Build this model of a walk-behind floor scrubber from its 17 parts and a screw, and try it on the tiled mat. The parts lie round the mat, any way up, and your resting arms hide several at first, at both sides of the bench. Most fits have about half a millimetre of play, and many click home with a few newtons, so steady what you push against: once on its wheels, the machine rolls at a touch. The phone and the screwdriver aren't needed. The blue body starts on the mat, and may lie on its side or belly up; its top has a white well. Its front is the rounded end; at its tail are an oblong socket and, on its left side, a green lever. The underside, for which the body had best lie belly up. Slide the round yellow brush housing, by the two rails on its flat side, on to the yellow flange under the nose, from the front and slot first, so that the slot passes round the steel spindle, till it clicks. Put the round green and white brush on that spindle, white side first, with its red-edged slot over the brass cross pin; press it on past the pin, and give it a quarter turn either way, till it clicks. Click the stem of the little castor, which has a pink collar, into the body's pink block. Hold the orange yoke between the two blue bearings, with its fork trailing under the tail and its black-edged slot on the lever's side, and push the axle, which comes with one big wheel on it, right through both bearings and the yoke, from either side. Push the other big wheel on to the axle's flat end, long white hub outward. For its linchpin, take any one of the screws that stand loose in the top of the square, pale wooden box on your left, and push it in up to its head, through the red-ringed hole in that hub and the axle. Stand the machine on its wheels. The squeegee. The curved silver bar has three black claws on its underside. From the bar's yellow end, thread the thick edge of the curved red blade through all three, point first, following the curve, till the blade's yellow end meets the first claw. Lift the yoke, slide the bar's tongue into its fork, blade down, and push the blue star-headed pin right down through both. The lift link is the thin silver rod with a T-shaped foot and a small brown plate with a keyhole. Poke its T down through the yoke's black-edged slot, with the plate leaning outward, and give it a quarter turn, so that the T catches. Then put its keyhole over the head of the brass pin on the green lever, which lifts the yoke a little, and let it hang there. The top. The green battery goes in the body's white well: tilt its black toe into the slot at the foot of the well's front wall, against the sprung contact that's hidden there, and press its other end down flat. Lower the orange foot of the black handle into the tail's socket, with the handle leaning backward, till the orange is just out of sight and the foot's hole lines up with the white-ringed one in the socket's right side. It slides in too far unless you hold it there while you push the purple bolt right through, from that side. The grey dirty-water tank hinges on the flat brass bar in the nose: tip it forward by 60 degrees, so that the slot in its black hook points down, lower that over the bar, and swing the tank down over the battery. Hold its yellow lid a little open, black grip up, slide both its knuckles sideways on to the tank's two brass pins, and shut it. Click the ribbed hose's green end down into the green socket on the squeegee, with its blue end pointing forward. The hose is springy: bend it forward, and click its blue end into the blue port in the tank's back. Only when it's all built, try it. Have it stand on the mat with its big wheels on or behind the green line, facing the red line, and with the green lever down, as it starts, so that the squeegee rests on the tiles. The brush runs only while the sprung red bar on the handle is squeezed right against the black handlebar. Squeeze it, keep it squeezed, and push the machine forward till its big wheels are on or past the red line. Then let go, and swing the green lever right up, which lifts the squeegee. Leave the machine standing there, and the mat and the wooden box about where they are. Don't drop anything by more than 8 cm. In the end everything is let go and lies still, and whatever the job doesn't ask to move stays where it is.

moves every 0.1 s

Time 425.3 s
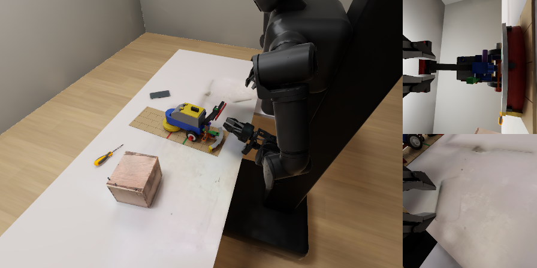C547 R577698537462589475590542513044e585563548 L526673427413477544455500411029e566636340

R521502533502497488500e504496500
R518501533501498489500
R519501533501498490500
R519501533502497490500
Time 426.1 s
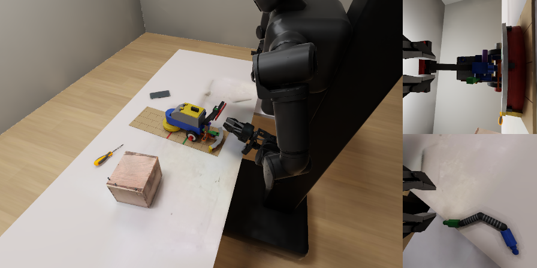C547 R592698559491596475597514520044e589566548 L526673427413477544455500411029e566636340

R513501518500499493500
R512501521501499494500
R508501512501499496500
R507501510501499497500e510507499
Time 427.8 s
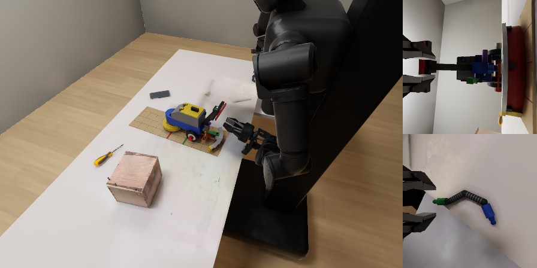C547 R600700571506597475598500522044e588576547 L526673427413477544455500411029e566636340

R502527495
R507528492
R511523492e496521495
R508519495e501517496
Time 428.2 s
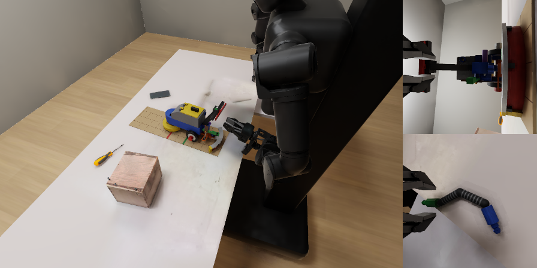C547 R600710569506597475598499522044e584585545 L526673427413477544455500411029e566636340

R504517496
R502510497
R503503499
R501500501501500499460
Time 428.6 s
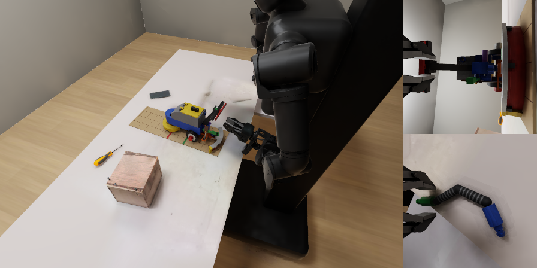C547 R601713568507597475597498523038e583589544 L526673427413477544455500411029e566636340

R500500501501500500460
R500499500500500501468
R502499500500500500482
R502499500500500499482
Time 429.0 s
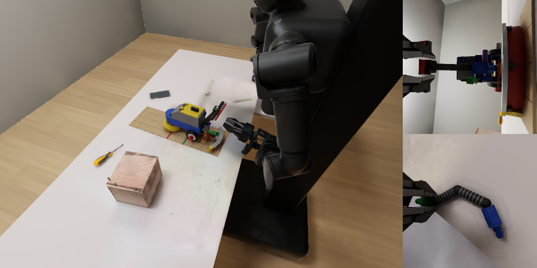C547 R601713568507597476597499523019e583588544 L526673427413477544455500411029e566636340

R502499500500500499482
R501494500
R501488500
R500474501
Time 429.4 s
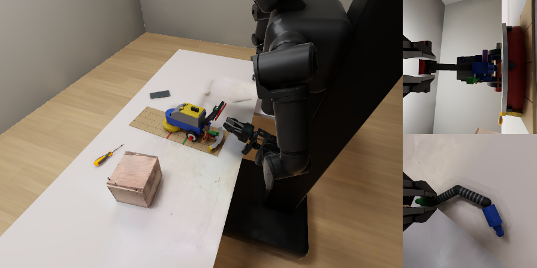C547 R602709568509597476597497523019e586584545 L526673427413477544455500411029e566636340

R498464501
R493477500500502503490e537475501
R489494499500502504490e517494499
R494500499
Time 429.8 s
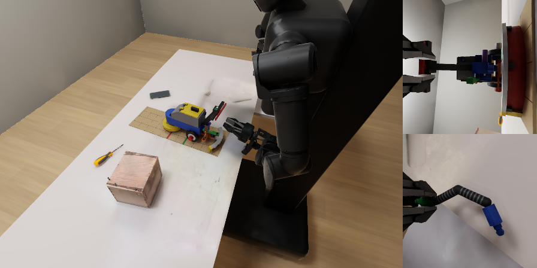C547 R601702568507597476597498522019e596576546 L526673427413477544455500411029e566636340

hold
hold
hold
hold
hold
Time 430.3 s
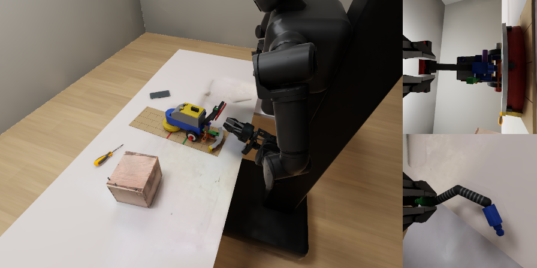C547 R601702568507597476597498522019e596576546 L526673427413477544455500411029e566636340

hold
hold
hold
hold
